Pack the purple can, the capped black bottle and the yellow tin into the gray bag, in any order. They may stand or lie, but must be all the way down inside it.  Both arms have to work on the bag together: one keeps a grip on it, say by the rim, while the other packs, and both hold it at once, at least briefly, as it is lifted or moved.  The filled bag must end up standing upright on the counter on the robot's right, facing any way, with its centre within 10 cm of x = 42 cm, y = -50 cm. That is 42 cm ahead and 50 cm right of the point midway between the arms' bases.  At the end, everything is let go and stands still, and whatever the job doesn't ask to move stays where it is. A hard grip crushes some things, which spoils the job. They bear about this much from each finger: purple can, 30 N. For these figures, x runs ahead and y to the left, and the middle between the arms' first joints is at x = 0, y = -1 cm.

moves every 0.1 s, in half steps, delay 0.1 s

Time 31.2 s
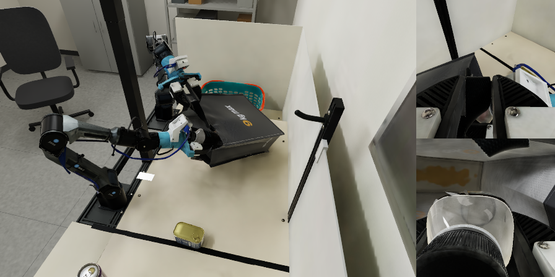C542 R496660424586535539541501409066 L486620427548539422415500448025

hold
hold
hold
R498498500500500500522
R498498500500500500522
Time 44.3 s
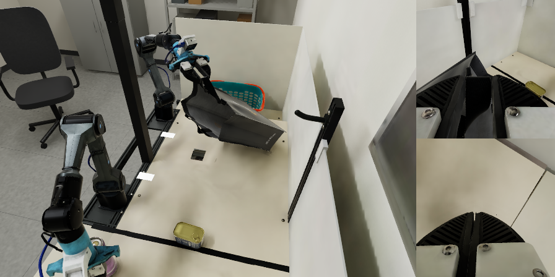C542 R423685305507598480404501471000 L494608449551523417415499447025

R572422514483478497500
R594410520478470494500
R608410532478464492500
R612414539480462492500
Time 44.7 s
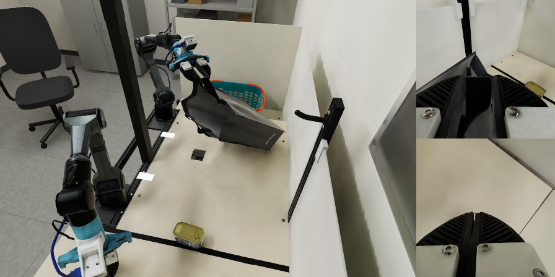C542 R437672308514595470410499456000 L494608449551523417415499447025

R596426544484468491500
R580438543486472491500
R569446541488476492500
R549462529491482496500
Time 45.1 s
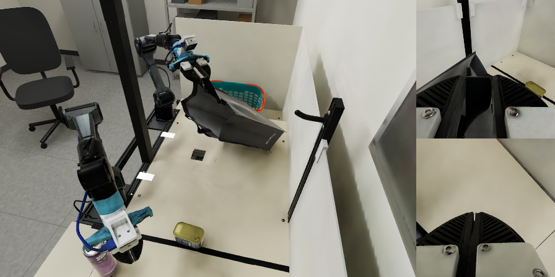C542 R452662314524591465420498440000 L494608449551523417415499447025

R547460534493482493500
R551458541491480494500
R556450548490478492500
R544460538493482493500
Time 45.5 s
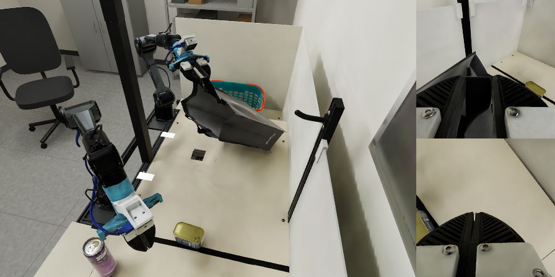C542 R461657321531588464428498431000 L494608449551523417415499447025

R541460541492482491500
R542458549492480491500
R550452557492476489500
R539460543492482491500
